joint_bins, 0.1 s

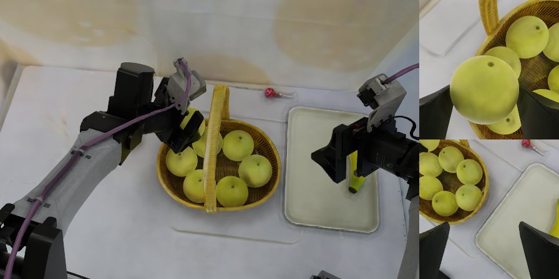R joints -25 66 69 -61 -47 -36, 263 -232 245, 64 51 -57, 50 -84 -19, 84. L joints -17 91 61 -15 31 22, 361 36 128, 42 -67 -61, -81 -58 8, 70. Camera 3 4 864, 40 -2 -92, -1 -100 2

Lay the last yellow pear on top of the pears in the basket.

128 128 128 128 128 128 249 128 128 129 127 128 128 160
